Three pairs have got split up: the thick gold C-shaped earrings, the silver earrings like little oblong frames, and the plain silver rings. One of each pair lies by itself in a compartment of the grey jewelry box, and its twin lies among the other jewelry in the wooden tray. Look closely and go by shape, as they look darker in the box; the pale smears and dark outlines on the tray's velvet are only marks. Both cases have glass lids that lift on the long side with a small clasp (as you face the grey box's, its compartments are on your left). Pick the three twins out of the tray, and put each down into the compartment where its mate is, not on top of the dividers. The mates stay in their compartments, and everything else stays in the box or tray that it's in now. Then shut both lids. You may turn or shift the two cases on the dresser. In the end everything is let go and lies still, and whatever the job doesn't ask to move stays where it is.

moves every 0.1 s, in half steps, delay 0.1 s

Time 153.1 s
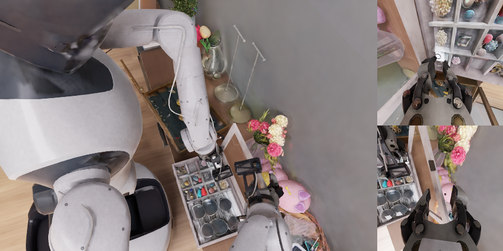C559 R558686317526565572590457506051e496622212 L524735355527596509409529469014e491610393

L502506501501502498514
L504502501501500498510
L502500501500500500507
hold
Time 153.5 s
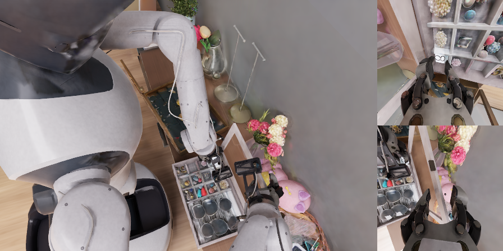C559 R558686317526565572590457506051e496622212 L525736355528596509409529469023e491610391

hold
hold
hold
hold
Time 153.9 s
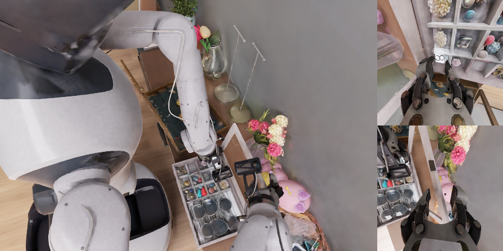C559 R558686317526565572590457506051e496622212 L525736355527596509409529469023e491610391

hold
hold
L488468502
L479438504
L468446552499498502500
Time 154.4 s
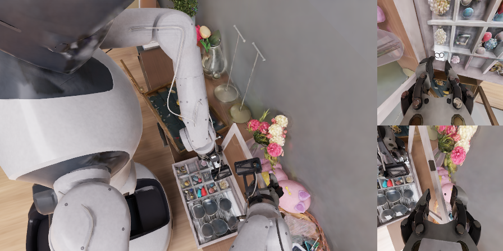C559 R558686317526565572590457506051e496622212 L523732355527596509409529469023e490606393

L458468600
L454488630500496504500
L454496632500496506500
L460498637496492509500
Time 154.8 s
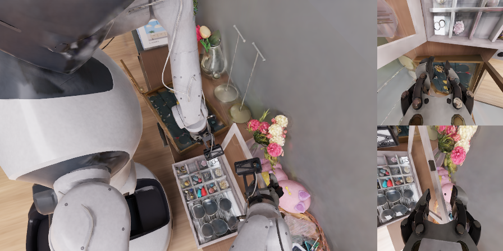C559 R558686317526565572590457506051e496622212 L515726374525596508409527468023e487596406

L466500639495488513500
L491502641490476524513
L511506640486468535513
L530514609492474520510
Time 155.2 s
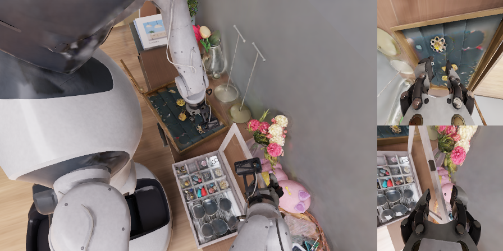C559 R558686317526565572590457506051e496622212 L509727401508600503410508456030e480593422

L522530574496484509500e492540525
L502524527495494507500e497528512
L503508510
hold
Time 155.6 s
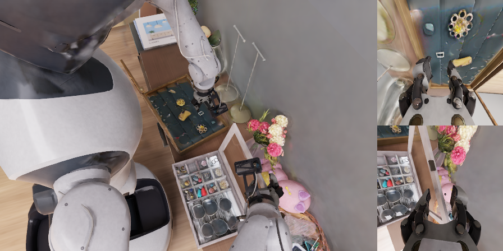C559 R558686317526565572590457506051e496622212 L513730414500600500415500447036e478597427

hold
hold
L498520499500494500500
L498538499500488500500
L497540497500492500500
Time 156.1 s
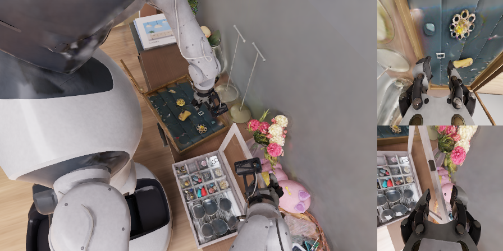C559 R558686317526565572590457506051e496622212 L513733414500600500417500445036e478599427

L500534496
L501524496500500500492
L501516498500500500492e513508479
L501506498500500500466e512500481
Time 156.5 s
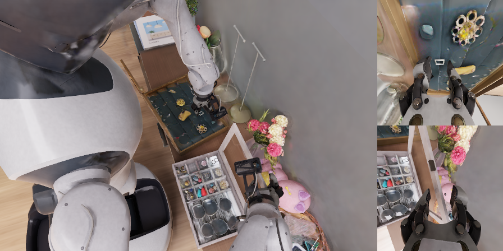C559 R558686317526565572590457506051e496622212 L512739414500600500418500443032e479605426

L499500502502500501470
L502498501500500500480
L502500501500500500480
L502500501500500500480
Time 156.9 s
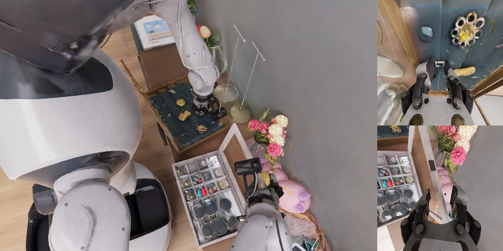C559 R558686317526565572590457506051e496622212 L512740414500600500418500443020e480604424

hold
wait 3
L500468496
L499438491500502500490
L494432446497514497490
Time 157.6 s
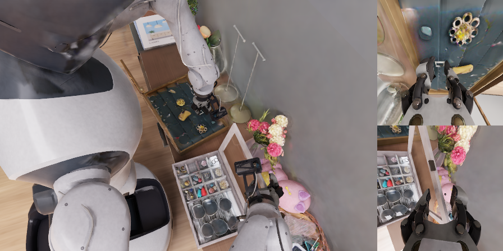C559 R558686317526565572590457506051e496622212 L512736413499600500418500443020e480601424

L484440399494526493490
L478464366496538494490
L481484363498544495490
L487496361497538497490
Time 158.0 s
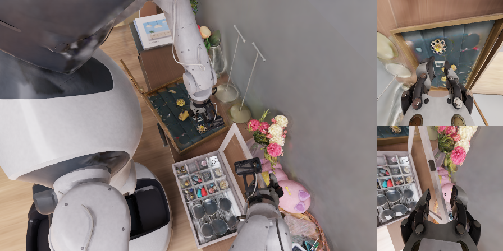C559 R558686317526565572590457506051e496622212 L509726393503600498408502461020e482592418

L498498364496528494490e525518448
L513500361493514495490e523528449
L521500360490504498490
L533504363493500497490
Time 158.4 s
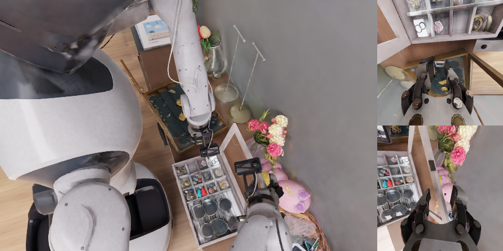C559 R558686317526565572590457506051e496622212 L510726366506600494403504476020e487596406

L536510368493498497490
L527514395
L520516428
L510510465
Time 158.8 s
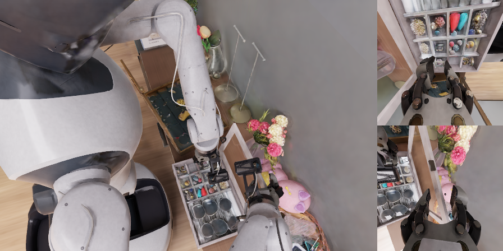C559 R558686317526565572590457506051e496622212 L516728343507599490403505475020e490603395

L503502488
hold
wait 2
L503516499
L503532497
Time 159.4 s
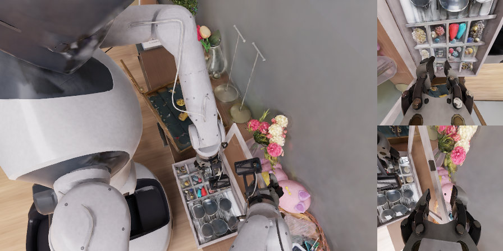C559 R558686317526565572590457506051e496622212 L517729340507599490403504475020e491606392

L499534497
L499528497
L501518498
L501512498
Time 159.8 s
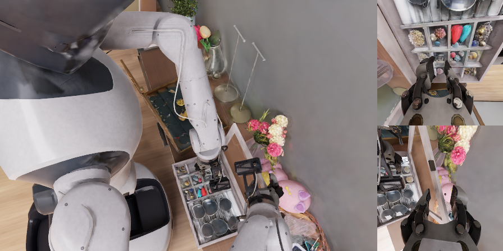C559 R558686317526565572590457506051e496622212 L518735339507599490403504474020e491610390

L501506498500500500514e501498486
L499504497500500500510e501496487
L502500501501502498507
hold
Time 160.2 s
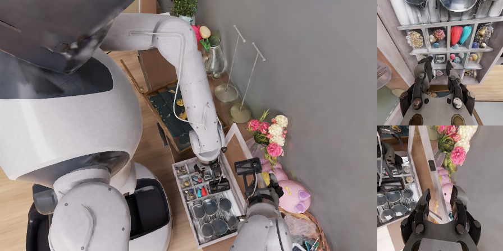C559 R558686317526565572590457506051e496622212 L517736339507599490403504474029e491611388

hold
hold
hold
hold
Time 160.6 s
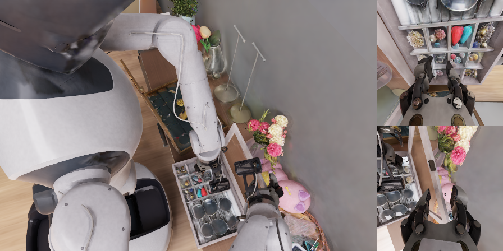C559 R558686317526565572590457506051e496622212 L518736339507599490403505475029e491609389

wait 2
L495470507
L493442512
L487444555502498501500
L475458595506498502500
L466476622507498503500
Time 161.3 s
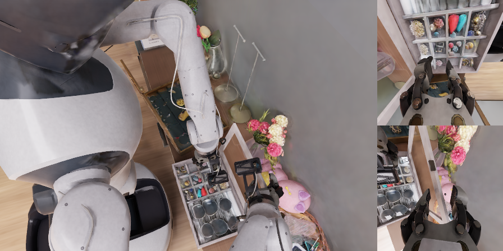C559 R558686317526565572590457506051e496622212 L515727346507599491403504475029e490601395

L465486626506500502500
L461490631504498501500
L460488628
L458482627499492497500
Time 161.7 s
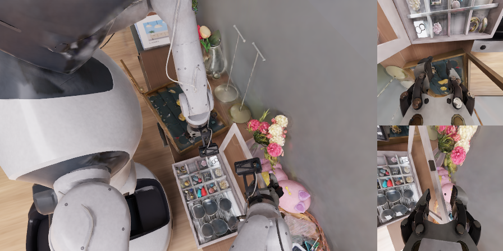C559 R558686317526565572590457506051e496622212 L507724372506600494403504475029e485592409

L455478624494490493500
L451474623488488491507e420468614
L451470623487484490507e401472618
L450468620486482488508
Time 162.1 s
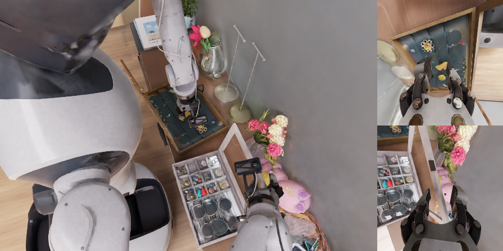C559 R558686317526565572590457506051e496622212 L499720397512599488405508470033e472584428

L449466617484484487505
L441464614484482487507
L436462612484480487505e353480566
L426458604482480486508e346482552
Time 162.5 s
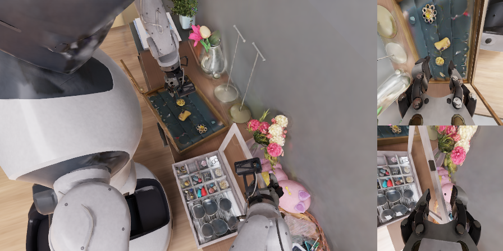C559 R558686317526565572590457506051e496622212 L487713420524595478410513459041e449578444

L427456598481478482506
L420454593483478483508
L411452589484478485506
L405450583485478483508
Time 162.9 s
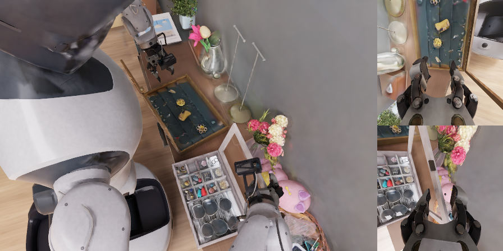C559 R558686317526565572590457506051e496622212 L471703438538587469418516445050e425573450

L398450578485478483506e451480489
L390452566483476484508
L389454557483476484506
L387464509482478486505
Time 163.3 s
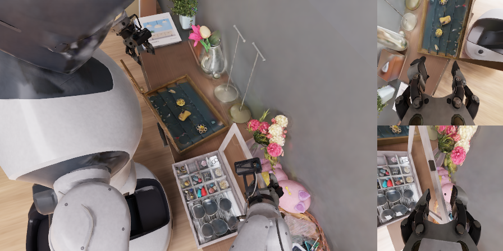C559 R558686317526565572590457506051e496622212 L451692451555576464430518431060e415569448

L389474466484478487500
L417486450487482490500
L444496456490488494500
L477498478494494498500
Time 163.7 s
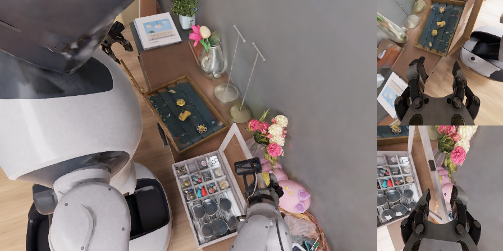C559 R558686317526565572590457506051e496622212 L432686446566566465441517421063e411570448

L491502494
hold
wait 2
R471500493501498496490 L511502477
R439498486501494492490 L524502451
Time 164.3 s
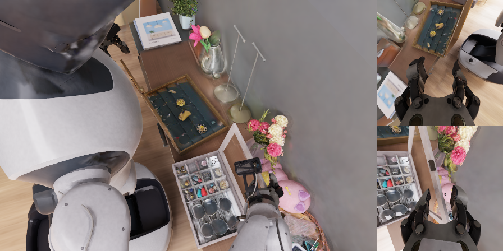C559 R557686317526564572590457506049e494621211 L431686443567566465442516420063e410570448

R407506474504488491490 L533498433498500499495
R391510465511482489494 L536498432496500499495
R383528458515480484500 L545494468483496500489
R385538454514480480500 L555490507470492501492
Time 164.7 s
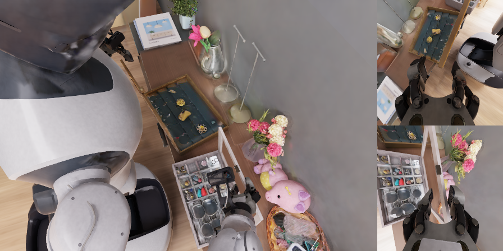C559 R539686314525556579583446512038e484616205 L437686432567565464443513419058e412569447

R387558455514480475500 L564494530465486497490
R392570457514480471500 L569498532464482494494
R401592463504486478500 L569504527461480491500
R416602468500492485500 L568506525458478486500
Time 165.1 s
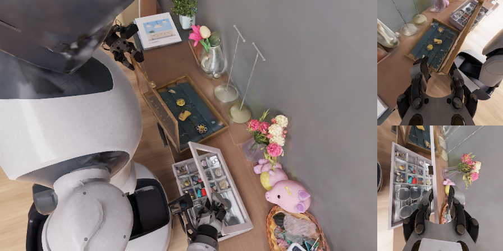C559 R518696306523541588567427516037e478613203 L449685436572553456453490412047e409575450

R431606479498494488500 L573516527457472485500
R442610483497494490500 L582524533458468487500
R461594491498496495500 L585538540459464490505
R474580496 L585548547460462493505
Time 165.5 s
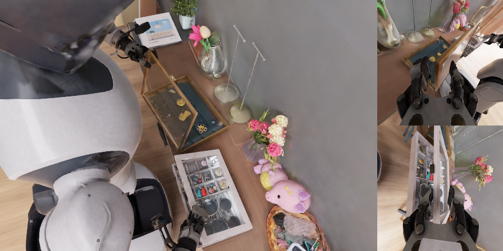C559 R506716301524539589558421519037e485622206 L465689442585533459471464411048e403591455

R479552498499500502506 L578560546464472509506
R478534496499500502506e496528505 L575568545466482525500
R464506488500500500513e483504493 L569572543466488532500
R447488481500500500510 L562578538465490533500
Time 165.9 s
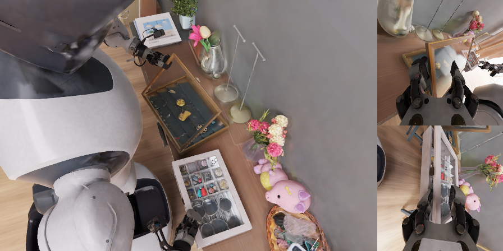C559 R502726300523540589558421520044e487628208 L479704452588535467495439421054e398610455

R453458462494504510540 L551576533465490529500
R467436444489508517536 L543574532463488524500e513610477
R486436443488508514540 L530562527469490518500e518594477
R498448450486508514529 L520548525475490514500
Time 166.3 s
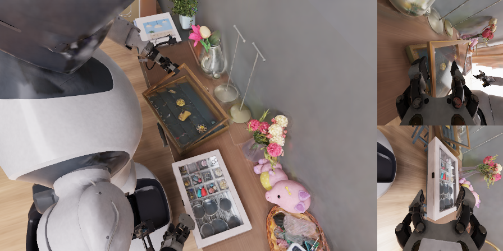C559 R493717293522545586564427522087e481618204 L487720457581545462515422439054e398628452

R507470473493504506517 L512532524485492511500
R506488490498502499505 L504522521490496509500
R503498499 L498510521493498506500
L496506522
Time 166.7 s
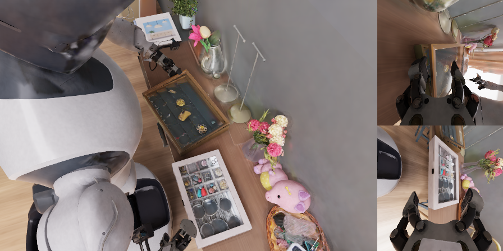C559 R493712288522550584568431523109e477608203 L488726462578548460524417449054e402637450

L486492525504498501510
L476482527505498504510
L461456538513500510536e464436516
L451434541519500512531e459396522
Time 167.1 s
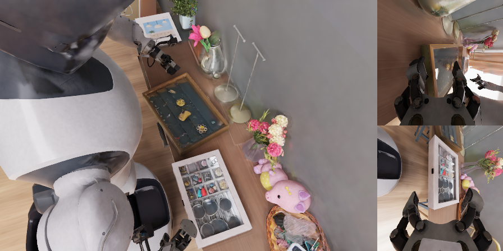C559 R493712288522550584568431523109e477608203 L484724467577551462527420447068e401633451

L458436535518500509535
L461456521513500510520
L478480506506500507511
L489496500
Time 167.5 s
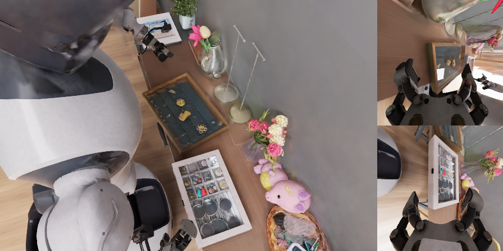C559 R493712288523550584568431523109e477608203 L477713474574559469532428439108e397616455

L497504497
hold
hold
hold
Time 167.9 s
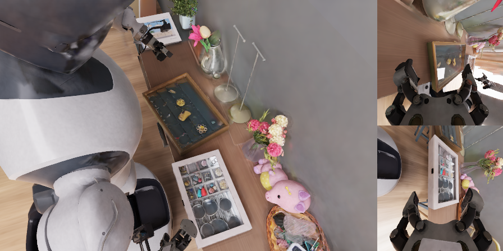C559 R493712288523550584568431523109e477608203 L476712473574560469532428438109e397614455

hold
hold
hold
hold
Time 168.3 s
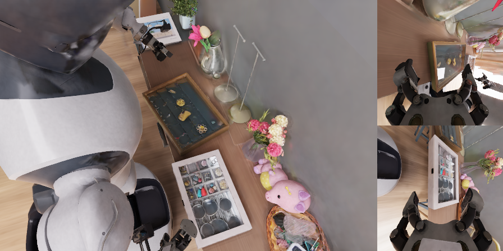C559 R493712288523550584568431523109e477608203 L476713473574560469533428438109e397614455

hold
hold
hold
hold
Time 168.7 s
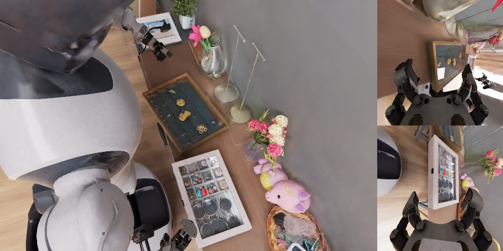C559 R493712288523550584568431523109e477608203 L476713473574560469533428438109e397614455

hold
